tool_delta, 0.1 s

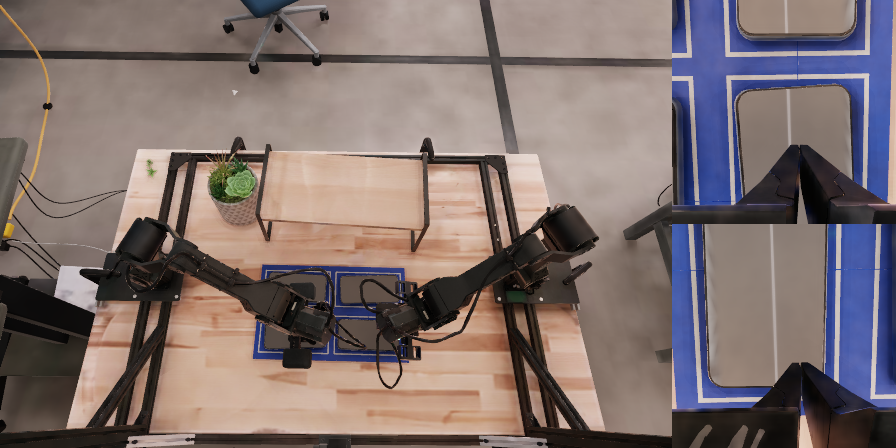R 153 991 186, -25 97 1, 3 0 100, 0. L -57 985 173, 25 97 -2, -4 -1 -100, 0. Camera 1028, 1 91 42, 100 -1 0

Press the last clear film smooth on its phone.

R500466500500501501500 L500500500
